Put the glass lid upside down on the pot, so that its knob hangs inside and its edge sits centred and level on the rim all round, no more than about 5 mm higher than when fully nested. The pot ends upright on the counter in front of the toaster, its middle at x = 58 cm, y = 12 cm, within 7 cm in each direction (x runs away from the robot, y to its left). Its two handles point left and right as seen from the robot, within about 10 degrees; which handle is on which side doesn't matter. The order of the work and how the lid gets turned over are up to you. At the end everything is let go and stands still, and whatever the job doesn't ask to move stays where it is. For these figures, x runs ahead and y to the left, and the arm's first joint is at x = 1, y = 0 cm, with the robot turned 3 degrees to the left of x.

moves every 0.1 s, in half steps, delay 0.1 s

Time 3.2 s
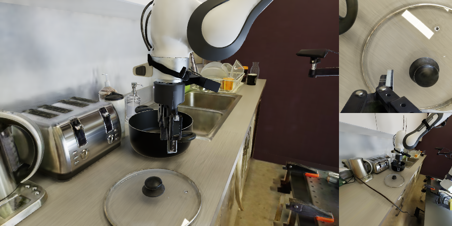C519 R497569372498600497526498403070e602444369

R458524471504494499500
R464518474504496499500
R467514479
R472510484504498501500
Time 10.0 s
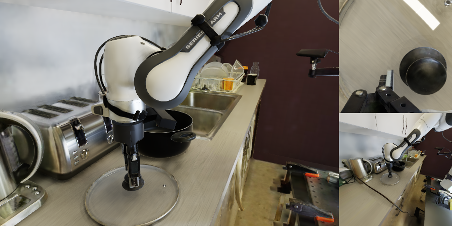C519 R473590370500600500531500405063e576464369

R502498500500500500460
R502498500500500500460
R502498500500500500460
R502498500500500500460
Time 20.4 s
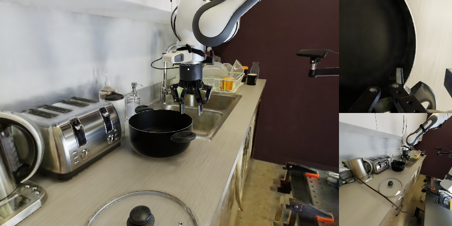C519 R517562424504600502594497466050e611441377

R496498528495490509500
R492498523495492507500
R491498519497494508500
R489498519497494508500
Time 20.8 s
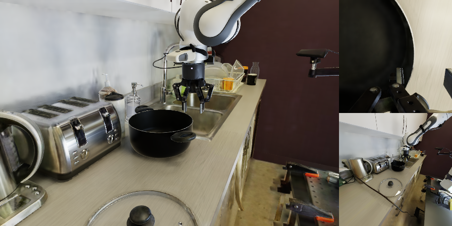C519 R519562429504600501596497471050e612441378

R489498519497494508500
R489498521497494508500
R487498518497496508500
R484498512497498508500
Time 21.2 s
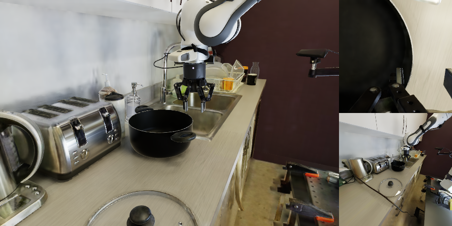C519 R521562431504600501596497474050e612441379

R483498507497498508500
R481498505497500508500
R479498505497500508500
R479498505497500508500
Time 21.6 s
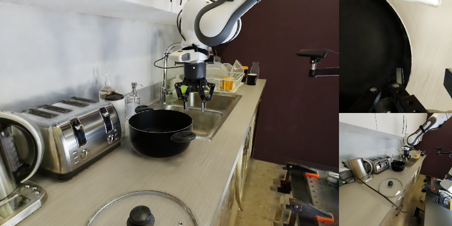C519 R521562431504600501597497474050e612441379

R483498505497500508500
R487498504
R490500502
R492502499
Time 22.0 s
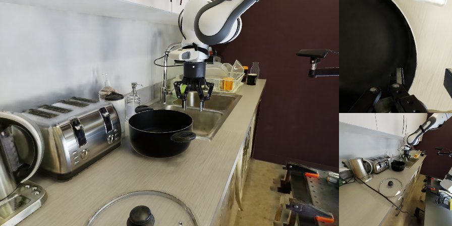C519 R519562432500600500597500474050e612441379

R492502497
R494502499
R496502501
R497502504
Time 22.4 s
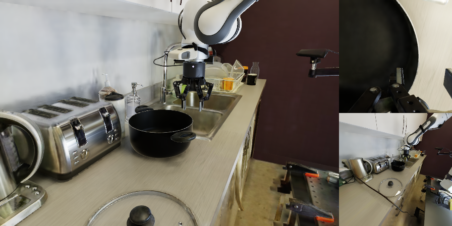C519 R519562432500600500597500474050e612441379

R500504502
R500504502
R500504500
hold
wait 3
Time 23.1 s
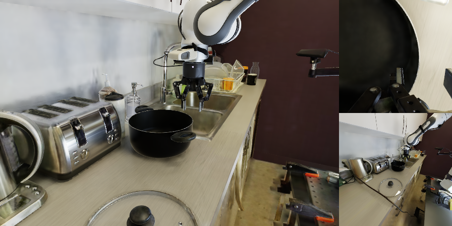C519 R519562432500600500597500474050e611442379

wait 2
R500530498
R500556498
R500574498
R503566496
R507562495500500500494
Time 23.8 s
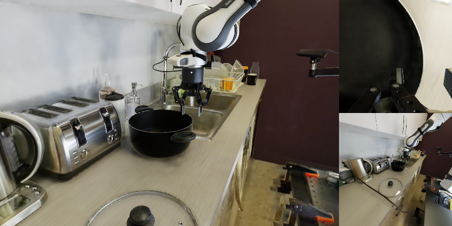C519 R518568432500600500597500474050e608443381

R507548495500498500494
R509540493500498502494
R509534493
R509530493
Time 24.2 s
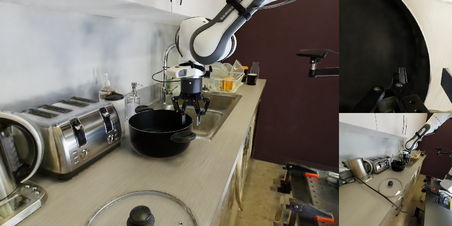C519 R518576432501600499597499474044e604445382

R509526493
R509524493
R509522493
R511522496
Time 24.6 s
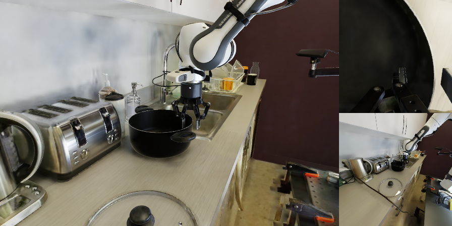C519 R518579432501600499596499474044e602446383

R511518496
R511512496
R509508495
R509504493
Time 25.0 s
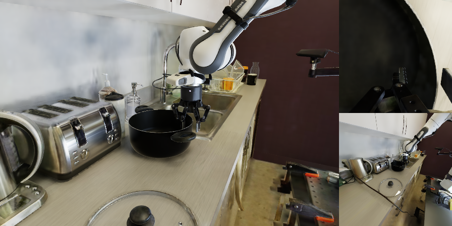C519 R518582432501600499596499474044e601447384

R509502493
R509502495
R511502496
R511500496
R509498495
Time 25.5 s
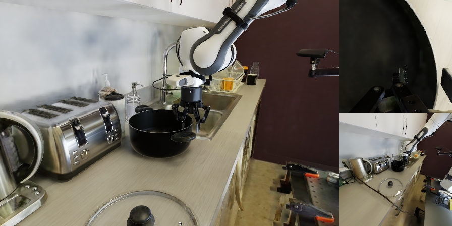C519 R518583432501600499597499474044e601447384

R507494495
R505492497
R503490496
R502490498
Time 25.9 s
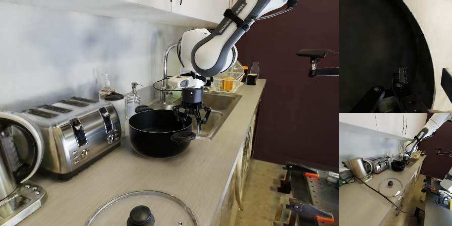C519 R519583432500600500597500475044e601447384

R502492498
R502496498
hold
hold
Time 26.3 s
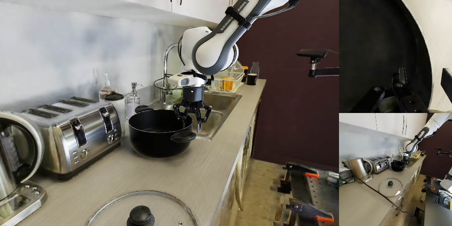C519 R519582431500600500597500475044e602446383

hold
hold
hold
R500502500500500500460
R500502500500500500460
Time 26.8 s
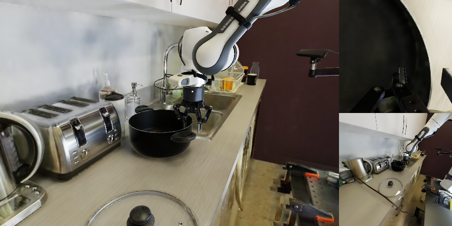C519 R519582431500600500597500475044e602446383

R500502500500500500460
R500502500500500500471
R500500500500500500486
R500500500500500500495
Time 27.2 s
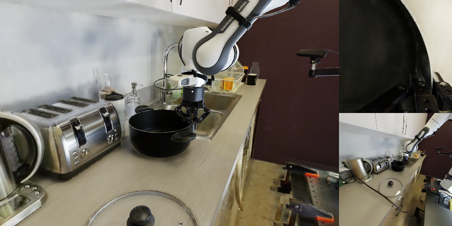C519 R519582431500600500597500475005e602446383

R500500500500500500495
R500500500500500500495
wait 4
R499478494500506500495
R498456486500510500495
R495448465500522498495
R492442444500532498495
R487450425502544500495
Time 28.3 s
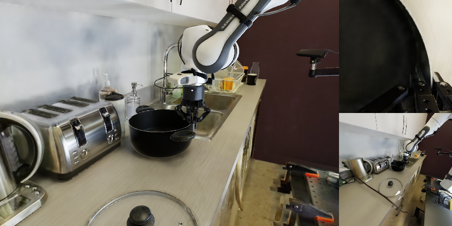C519 R519580429500600499596499470005e603446382

R485460413504550501495
R484470406504556501495
R482474408504556501495
R477476415506556501495
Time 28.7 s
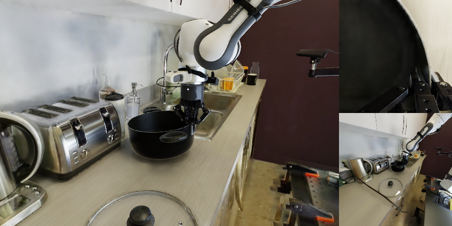C519 R516578416501600497586498448005e605444379

R472476421506558501495
R469478426506558501495
R466480430506558501495
R461480435506558501495
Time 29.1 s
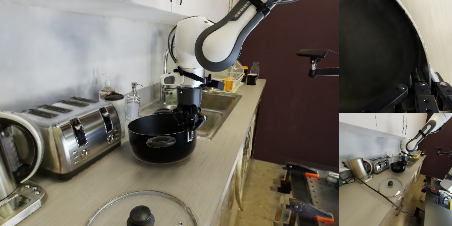C519 R513577402501600497568497427005e605443375

R457480439508558501495
R454482442508554501495
R455484449508546499495
R461486468508534499495
